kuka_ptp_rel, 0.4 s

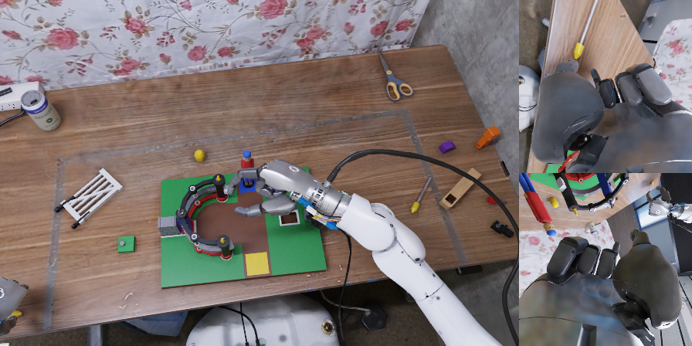R joints -61 -33 -14 -119 -15 17 17, 446 28 262, -4 81 -58, -96 -20 -21, 30, tips -67 -145 225, -65 -184 227, -24 -140 128, -9 -151 127, 10 -155 115. L joints 102 53 -38 -97 76 -36 3, 356 566 57, 6 46 -89, 99 -12 0, 30, tips -67 153 208, -66 192 209, -31 151 116, -11 156 108, 6 158 101. Camera 112 38 1037, 45 -8 -89, -17 -98 0

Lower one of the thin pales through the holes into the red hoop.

R: GRIP(32.6)
L: PTP_REL {A1 -3.02, A2 1.08, A3 4.69, A4 5.70, A5 2.97, A6 1.39, A7 4.72}
L: GRIP(28.2)
